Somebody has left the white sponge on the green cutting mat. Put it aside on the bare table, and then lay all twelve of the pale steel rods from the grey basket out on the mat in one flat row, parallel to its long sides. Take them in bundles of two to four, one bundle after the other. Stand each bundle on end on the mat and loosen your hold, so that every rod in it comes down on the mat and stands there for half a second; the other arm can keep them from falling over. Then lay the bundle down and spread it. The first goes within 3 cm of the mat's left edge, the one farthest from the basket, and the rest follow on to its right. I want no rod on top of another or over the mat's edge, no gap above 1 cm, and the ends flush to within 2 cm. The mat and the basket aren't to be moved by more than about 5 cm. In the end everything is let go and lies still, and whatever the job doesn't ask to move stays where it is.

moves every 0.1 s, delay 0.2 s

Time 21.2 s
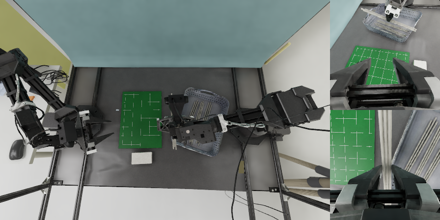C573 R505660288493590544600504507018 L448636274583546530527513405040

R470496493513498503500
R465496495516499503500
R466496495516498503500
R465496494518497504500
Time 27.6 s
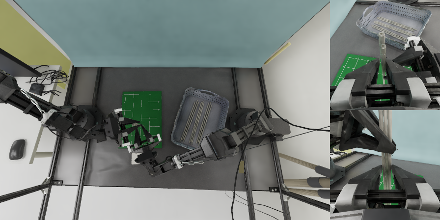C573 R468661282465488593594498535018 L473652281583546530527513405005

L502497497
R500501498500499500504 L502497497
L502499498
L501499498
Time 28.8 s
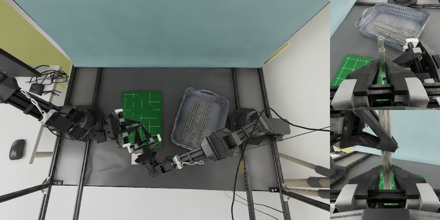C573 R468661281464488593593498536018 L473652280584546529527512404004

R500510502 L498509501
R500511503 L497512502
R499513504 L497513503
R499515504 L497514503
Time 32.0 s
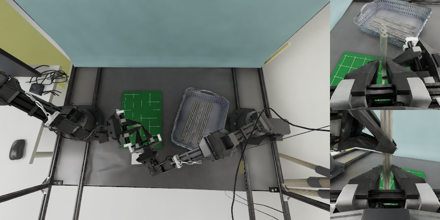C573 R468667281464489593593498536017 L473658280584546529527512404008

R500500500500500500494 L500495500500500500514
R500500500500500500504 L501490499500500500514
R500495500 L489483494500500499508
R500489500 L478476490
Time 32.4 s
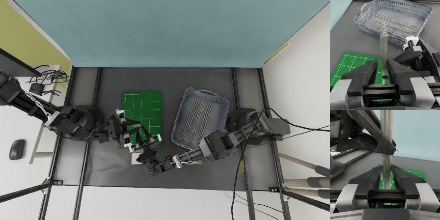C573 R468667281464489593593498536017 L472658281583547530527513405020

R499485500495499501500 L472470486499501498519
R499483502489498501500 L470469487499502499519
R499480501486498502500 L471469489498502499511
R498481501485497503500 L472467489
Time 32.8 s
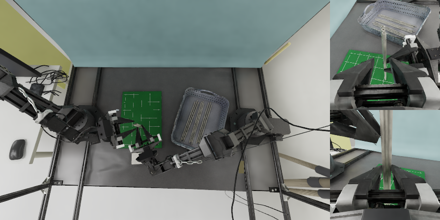C573 R468667282464494593593500536017 L464651279583547531528515405038

R497484502484497503500 L472466489
R496487504484498503500 L473466489
R494488507482497504500 L475469490
R492488510479497504500 L477472490
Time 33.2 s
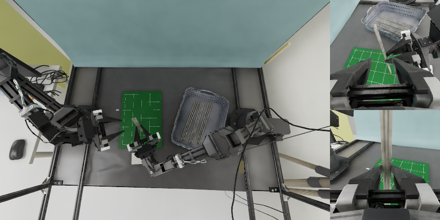C573 R467665282461510591592507539017 L454641276583547531527514405039

R489490513477497505500 L486481492
R488494514477497505500 L495489494
R487498514477497504500 L500493496
R486498514477497504500 L501494496
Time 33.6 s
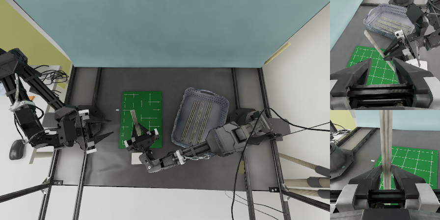C573 R463668285457535583590521538017 L448635274583547530527513405039

R485500514477497505500 L501494495
R484499514477496505500 L501494495
R482499514477496505500 L501495496
R482502512477496505500 L501497497
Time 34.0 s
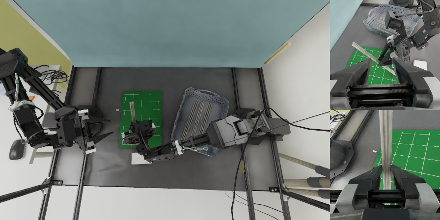C573 R459673290455554571589531533017 L448634274583547530527512405039

R482503511477496506500 L501498498
R482504510476496506500
R482504507476495506500
R482505507477495506500
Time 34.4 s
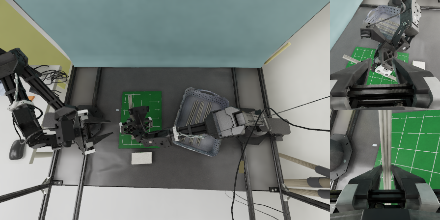C573 R454681295453570553588541525017 L448633274584546529527512404039

R483508506477496506500
R485511508477496505500
R489508505484497504500
R491508503486498504500
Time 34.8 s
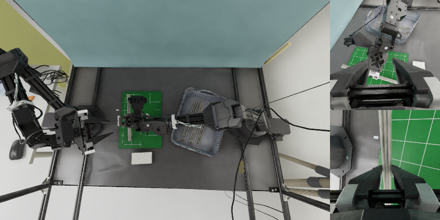C573 R449686297448580529585550516017 L448633274584546529527512404039

R491508500486497504500
R491508497487497504500
R492502499491498504500
R494501500492499503500
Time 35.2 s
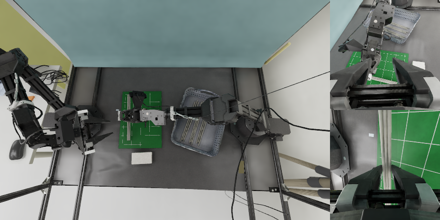C573 R448692298447583515585553509017 L448633274584546529527512404039

R494500500492498503500
R494500500492498504500
R494500500492498504500
R495501501492499503500
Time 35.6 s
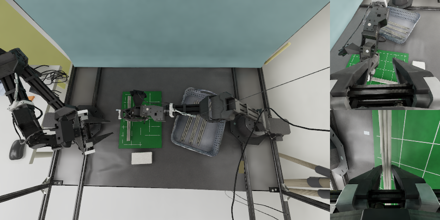C573 R447694298446584506584554505017 L448633274584546529527512404039

R496503500493499503500
R495498500495499503500
R495495499498499503500
R496494499
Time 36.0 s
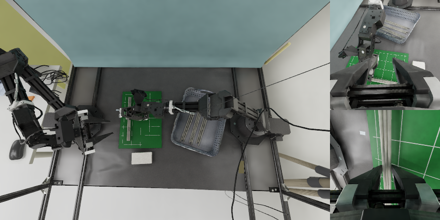C573 R447697299445584499584555501017 L448633274584546529527512404039

R496492498
R496492498
R496492498
R496492499
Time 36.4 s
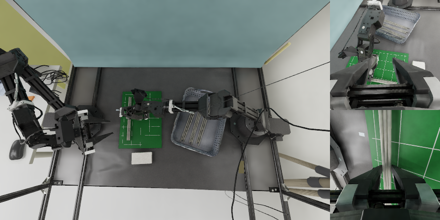C573 R447697299445584498584555501017 L448633274584546529527512404039

R497494499
R498494499
R499496499
R499496499
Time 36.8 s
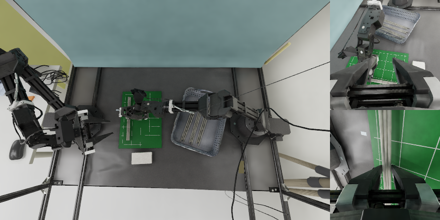C573 R446696299444583498583556501017 L448633274584546529527512404039

R499496499
R499496499
R499496499
R500497500
R500497500
R500498500
R500498500
R500498500
R500498500
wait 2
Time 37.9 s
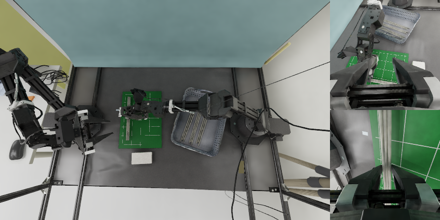C573 R446696299444582498582557501017 L448633274584546529527512404039

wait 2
R496503501
R494504502
R492507502
R495514501
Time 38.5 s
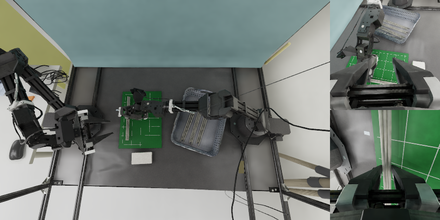C573 R445693299442582498582558501017 L448633274584546529527512404039

R496519501
R495517502
R496518502
R497518502
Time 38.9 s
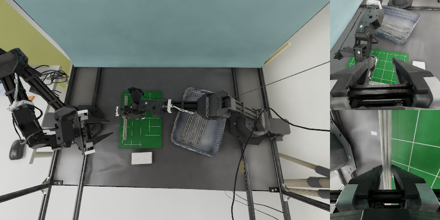C573 R442693299442581498581558501017 L448633274584546529526512404039

R497518503
R498516502
R500515502
R501515502
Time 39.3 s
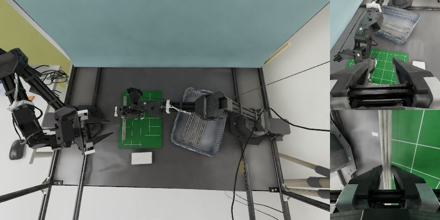C573 R441694299442581498581558502017 L448633274584546529526512404039

R501515502
R501515502
R502514502
R502511502
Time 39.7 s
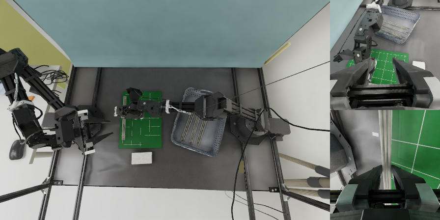C573 R441695299442582498581558502017 L448633274584546529526512404039

R501507503
R501504503
R500501502
hold
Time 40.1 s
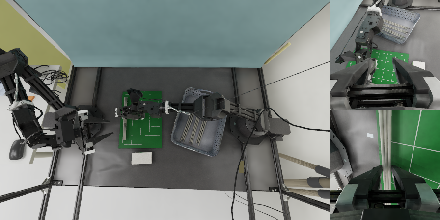C573 R441698299443582498582557502017 L448633274584546529526512404039

hold
R499499500499500500514
R497497500499500500506
R497497500500500500508
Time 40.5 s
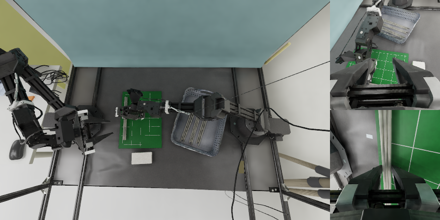C573 R441697299443582498582557501020 L448633274584546529526512404039

R498501499
R499496499
R500491500
R506478500499503495505
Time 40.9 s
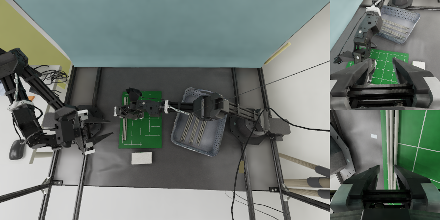C573 R440695299443582498582557501028 L448633274584546529526512404039

R510466500498506492505
R526459499498507490500
R540456496499506490500
R546461493499505491500
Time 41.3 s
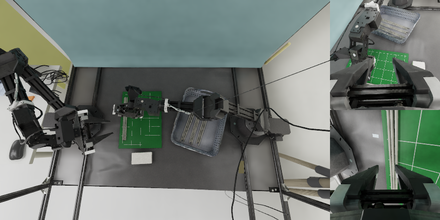C573 R443689301451587499587549495032 L448633274584546529526512404039

R546471491499505492500
R545482490499504492500
R530489491499502494500
R530490491499502495500
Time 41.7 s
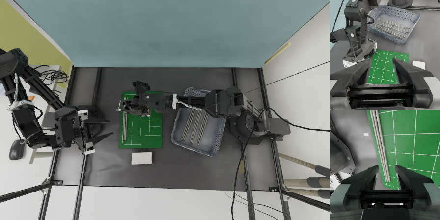C573 R458678300459591501591540488032 L448633274584546529526512404039

R537491492499504494500
R543488491499504493500
R530490492499502495500
R531493492499502494500
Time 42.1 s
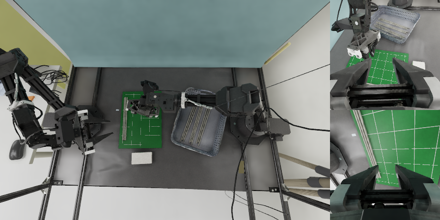C573 R469675299465594501592534484032 L448633274584546529526512404039

R537495492499503493500
R544493492499504492500
R532494493499503494500
R533498492499503493500
